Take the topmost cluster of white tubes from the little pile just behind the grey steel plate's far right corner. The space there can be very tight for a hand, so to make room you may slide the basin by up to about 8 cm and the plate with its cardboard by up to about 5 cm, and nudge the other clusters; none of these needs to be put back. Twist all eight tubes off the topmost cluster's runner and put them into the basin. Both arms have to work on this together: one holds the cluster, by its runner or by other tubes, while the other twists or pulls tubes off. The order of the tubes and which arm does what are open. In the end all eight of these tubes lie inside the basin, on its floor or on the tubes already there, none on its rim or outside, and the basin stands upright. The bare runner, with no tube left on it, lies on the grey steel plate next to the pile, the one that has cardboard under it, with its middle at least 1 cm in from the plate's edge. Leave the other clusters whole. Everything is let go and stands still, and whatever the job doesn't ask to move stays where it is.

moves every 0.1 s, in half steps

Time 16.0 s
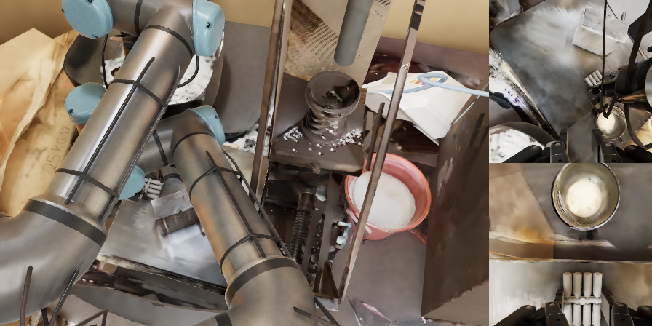C563 R443741357514599496525500597045 L448700387492597477424479438031

R505464511504470472460
R507448523509444447490
R509440535511424428490
R510432545513410412490
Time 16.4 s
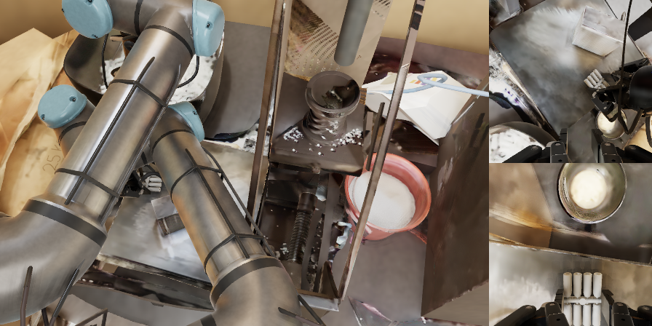C563 R444736359532595504505494600045 L448699387492597477424479438031

R508428554513400404490
R506426561513396400490 L498514494488496508500
R503426566514392395490 L497528489478492517500
R501430571515396397490 L495542483466488525500
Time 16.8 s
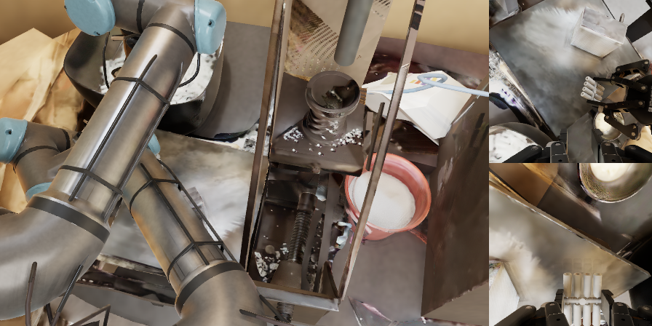C563 R445729365557578526466494594045 L448700387491596474425477438031

R501434571513398400490 L494552479457486532500
R500444563512416415490 L493552477455486532500
R499454552510432430490 L491552478455486532500
R501468531506456452490 L495540483468490524500
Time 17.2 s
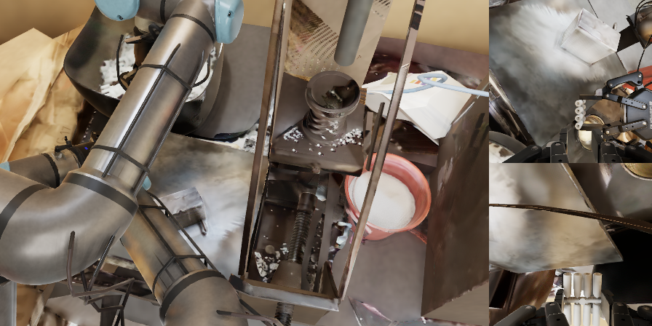C563 R445722375566549558430512570045 L447706384480587456434455440031

R501480518503474470490 L497526489478492517500
R502488508503486482490 L498516494486496510500
R501494502502494491490 L499508496494498506500
L499506498
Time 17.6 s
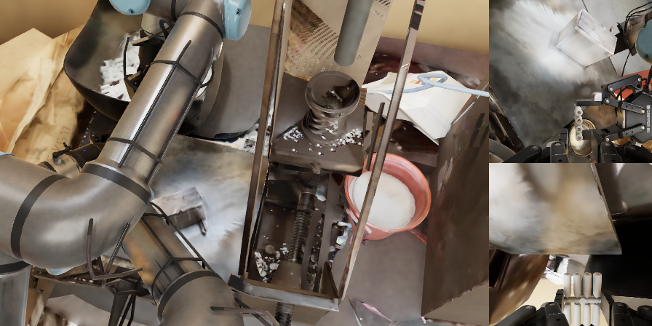C563 R445720376565542564426518564045 L446709383477583449438447442031

L500504500
hold
hold
hold
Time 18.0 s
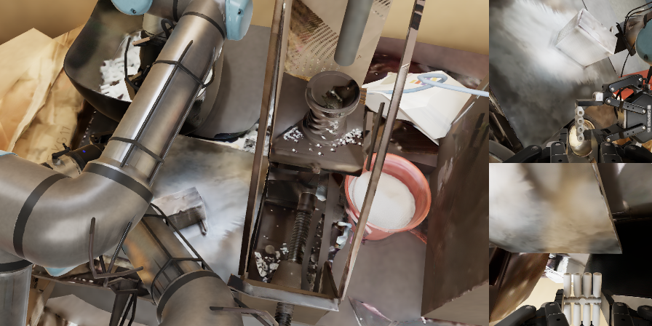C563 R445720376565541564425518564045 L446709383476582449438446443031

hold
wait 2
L490522486503498497500
L477542473507498496500
L476546470507498496500
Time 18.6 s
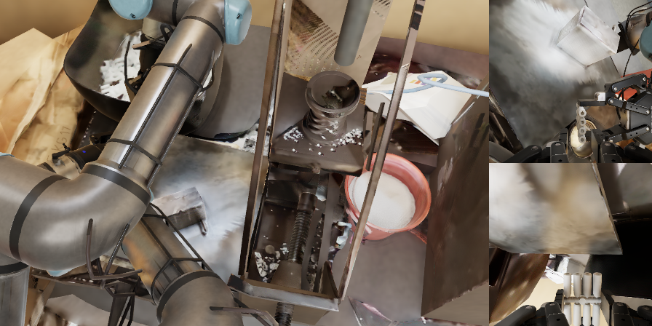C563 R445720376565541564426518564045 L446712382477583449438447442031

L477540472505498496500
L485530477503498497470
L490518486502498499470
L493508492500498500470
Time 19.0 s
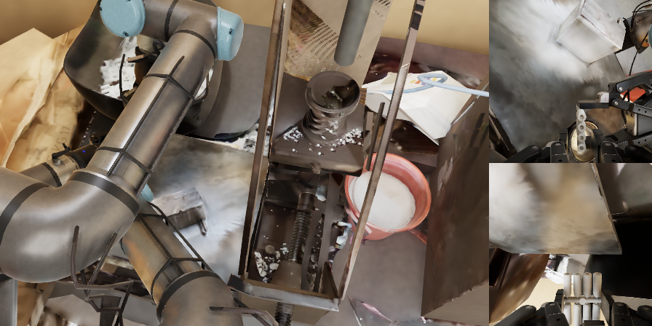C563 R445720376565541564426518564045 L444716379478584451438449441025

L496502495
L498494501501492504480
L501490504504486507492
L504476513506478513492
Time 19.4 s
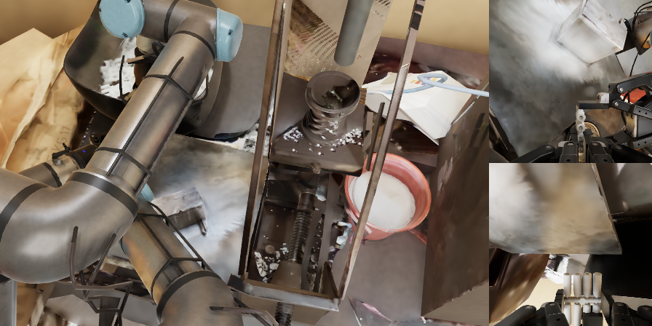C563 R445720376565541564426518564045 L444716379478584451440449439009

L508462520507472517492
L506468548512470507492
L503480572516472497492
L498496609527470467492
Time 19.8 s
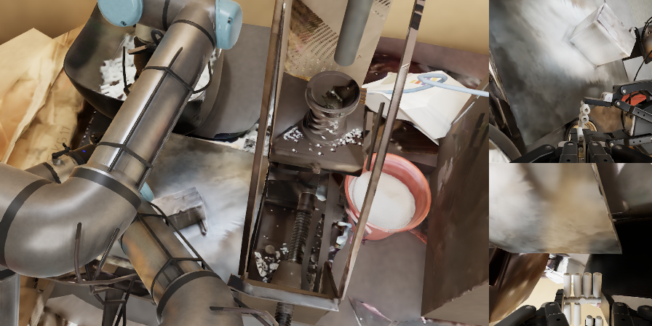C563 R445720376565541564426518564045 L445712384481586453449450430009

L492510640536468441492
L493538661546466417492
L494560671553466400492
L496598666551468405492
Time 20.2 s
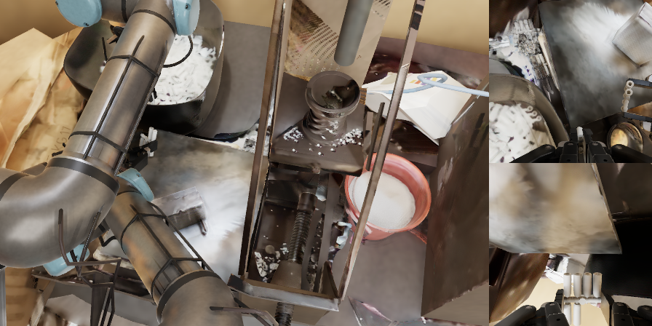C563 R445720376565541564426518564045 L445716402515594468449479416009

L495630656546470417492
L495654629537474436492
L495670606527476452492
L495656575519482467492
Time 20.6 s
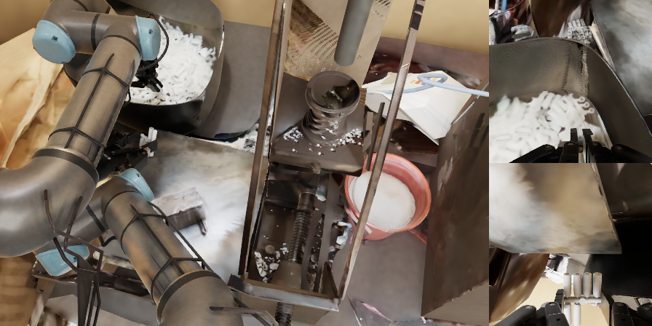C563 R445720376565541564426518564045 L444733419545589487458508410009

L496640549513486479492
L496598528507490488492
L498564515503494495492
L498536507
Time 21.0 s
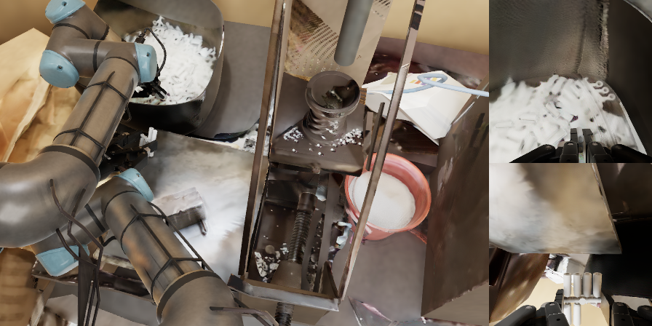C563 R445720376565541564426518564045 L444746424551586493463514408009

L499520502
L498512501
L498508501
L498504501
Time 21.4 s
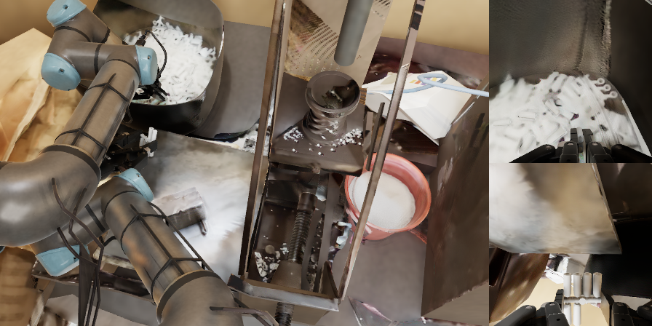C563 R445720376565541564426518564045 L444748424551586493463514408009

hold
hold
hold
hold
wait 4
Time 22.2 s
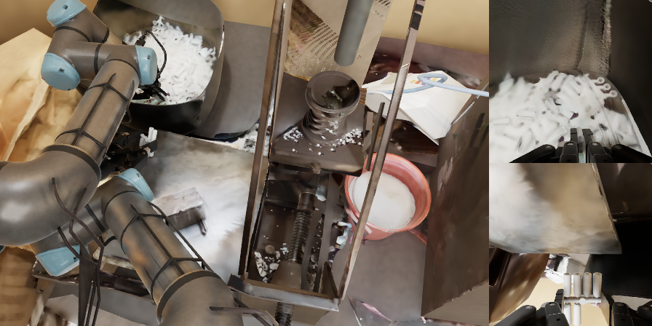C563 R445720376565541564426518564045 L444748424551586493463514408009

L500496500500500500518
L500494500500500500518
L494464500500500500518
L489434499500500500518
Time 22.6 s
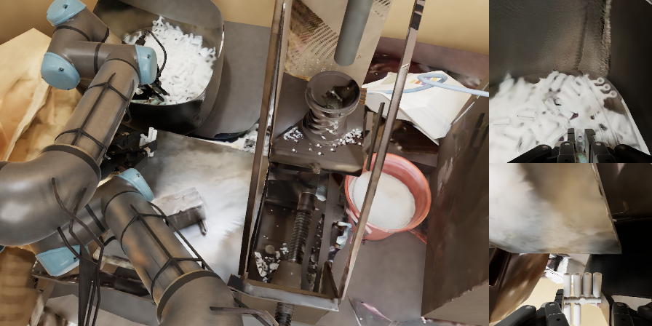C563 R445720376565541564426518564045 L444747424551586492463514408021

L496392472493510512512
L507360446485520526500
L516342407471538550500
L524334380458552569500
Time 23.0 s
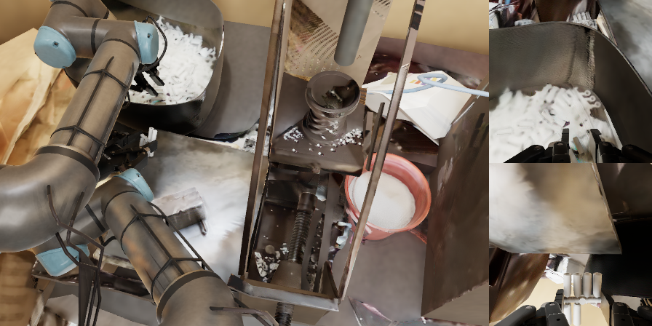C563 R445720376565541564426518564045 L444733419541590484456504410026

L525340348452560582500
L524348325449564587500
L527372312453560579500
L529394307459554571500
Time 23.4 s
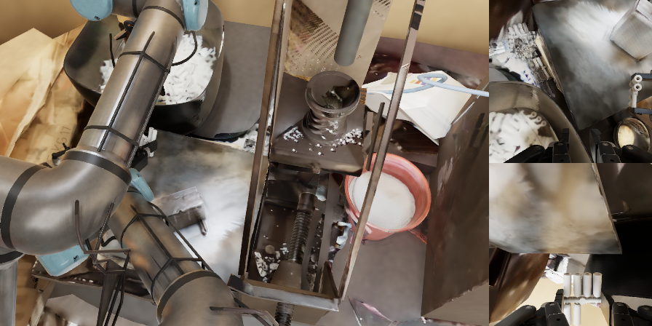C563 R445720376565541564426518564045 L447716399503591459440469427026

L520426333470540553500
L513454358480528537500
L500498391488516522500
L492532419493510512500
